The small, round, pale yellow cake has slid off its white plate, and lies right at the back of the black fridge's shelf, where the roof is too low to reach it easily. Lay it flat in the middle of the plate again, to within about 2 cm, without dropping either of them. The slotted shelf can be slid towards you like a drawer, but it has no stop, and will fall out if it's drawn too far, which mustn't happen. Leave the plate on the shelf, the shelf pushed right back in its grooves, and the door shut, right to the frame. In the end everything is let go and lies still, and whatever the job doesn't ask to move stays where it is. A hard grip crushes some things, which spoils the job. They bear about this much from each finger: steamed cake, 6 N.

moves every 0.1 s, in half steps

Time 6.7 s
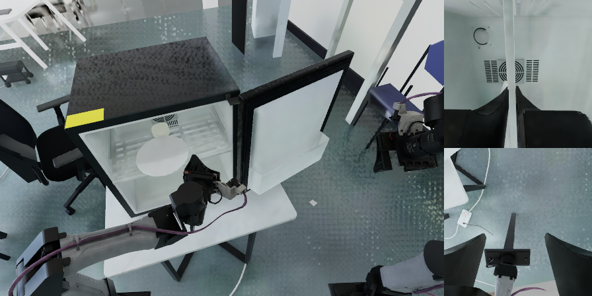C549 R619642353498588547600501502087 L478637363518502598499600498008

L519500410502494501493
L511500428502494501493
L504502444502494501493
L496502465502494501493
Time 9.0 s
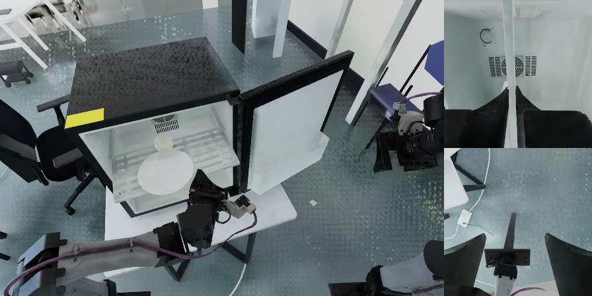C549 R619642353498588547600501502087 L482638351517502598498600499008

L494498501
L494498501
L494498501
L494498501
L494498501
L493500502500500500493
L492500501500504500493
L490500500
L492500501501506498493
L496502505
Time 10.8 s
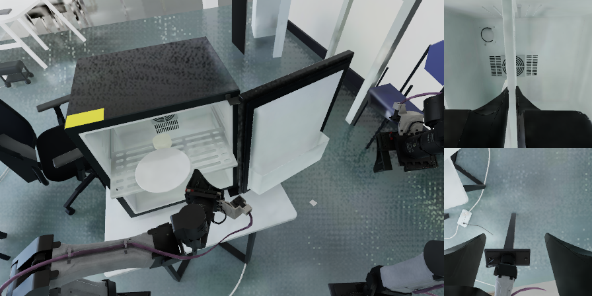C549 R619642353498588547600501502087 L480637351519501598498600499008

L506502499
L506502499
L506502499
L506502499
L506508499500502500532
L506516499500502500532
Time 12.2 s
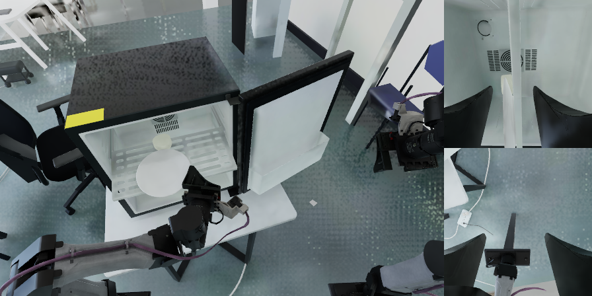C549 R619642353498588547600501502087 L477640351515500599497600500058

L530520497497512498500
L530518497497512498500
L532518477497510498500
L534516458497510498500
L534506433498506493500
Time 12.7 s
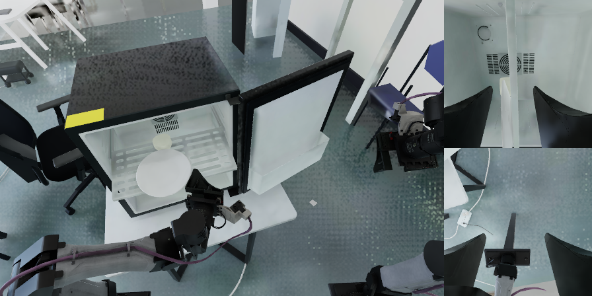C549 R619642353498588547600501502087 L481641348519501598498600499058

L528496419497502488500
L513466442493496462500
L499436472490490440500
L488400496489488414500
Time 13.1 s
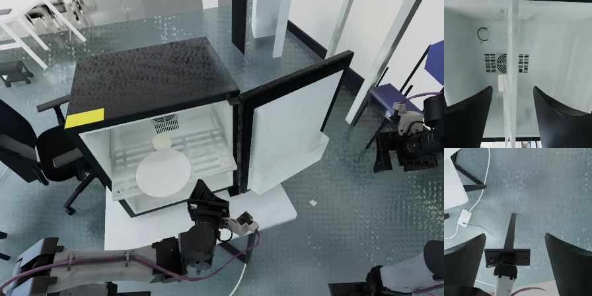C549 R619642353498588547600501502087 L484639340519503598508600495058

L486384502489488397500
L476398509491488391500
L468418516493486392500
L457442525493482398506
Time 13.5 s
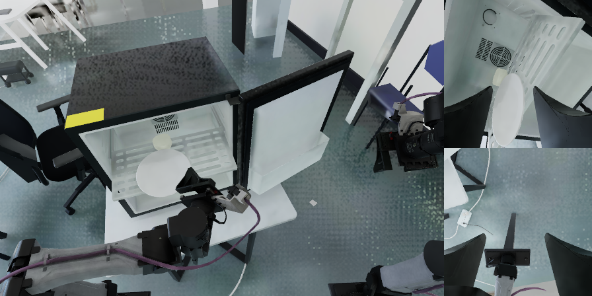C549 R619642353498588547600501502087 L481626342513501599553585492059

L453452527495482399506
L449458529498480402508
L446460530500480403500
L445462531502480407506
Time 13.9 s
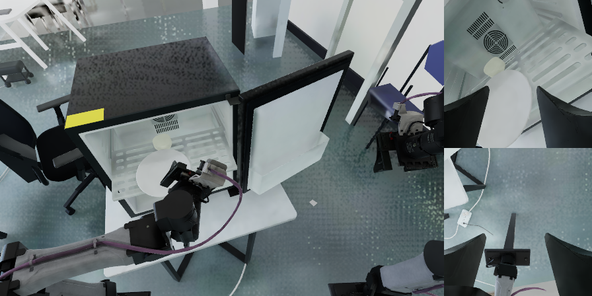C549 R619642353498588547600501502087 L472624348502500600583555499068

L445464531502480410500
L429472545509476410500
L413478560517472410500
L425492564517474433500
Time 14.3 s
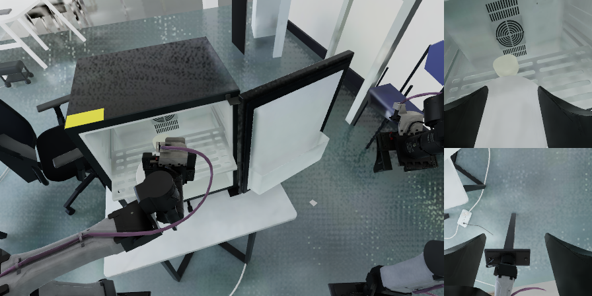C549 R619642353498588547600501502087 L458621357484498599597515517071

L449512559510482460500
L482518544503492482500
L499516534502498491500
L510510520
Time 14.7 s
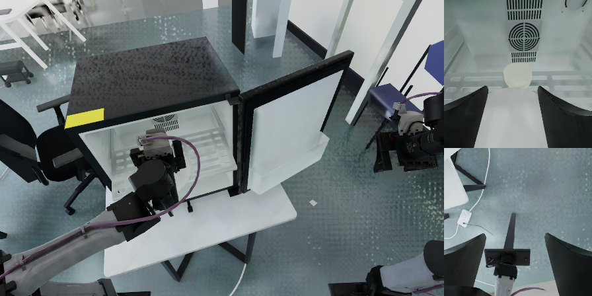C549 R619642353498588547600501502087 L452623363474497597597503526071

L510506513
L510504507
L511504506
L511504506
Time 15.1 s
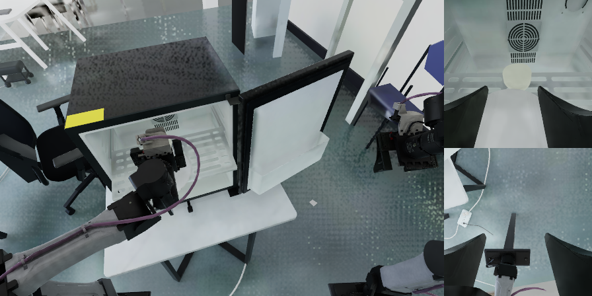C549 R619642353498588547600501502087 L452623364475497597597502525071

L511504506
L509504504
L505502504
hold
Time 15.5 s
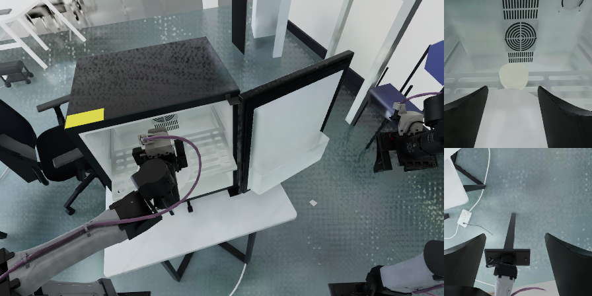C549 R619642353498588547600501502087 L453623364476497597597502524071

hold
hold
hold
L497504508
L495510516
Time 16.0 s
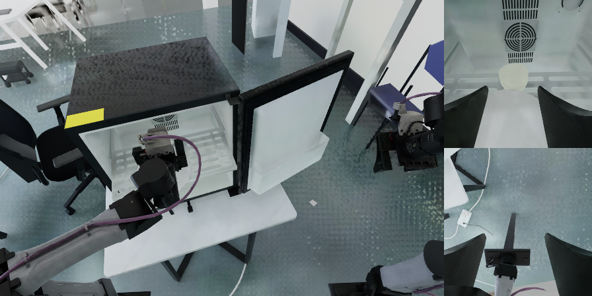C549 R619642353498588547600501502087 L453624365476497597597501524071

L489522534497496500500
L487532548496496499500
L490530550
L493522542
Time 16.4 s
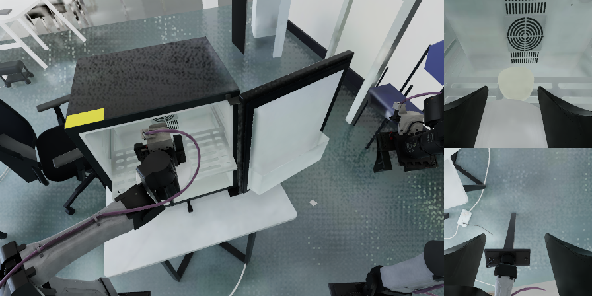C549 R619642353498588547600501502087 L450629373473499596596503528071

L499510529501502498495
L500504520501502498495
L503504510500502500495
L501502506499502502495
